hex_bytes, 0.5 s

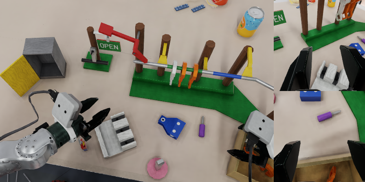R 245 576 164, -54 76 35, 54 -1 84, 66. L -85 512 226, 68 27 69, 73 -11 -68, 38. Camera 662, 0 89 46, 100 0 0

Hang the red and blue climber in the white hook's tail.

80080080080080080031065D72553F60978B8DA8BB
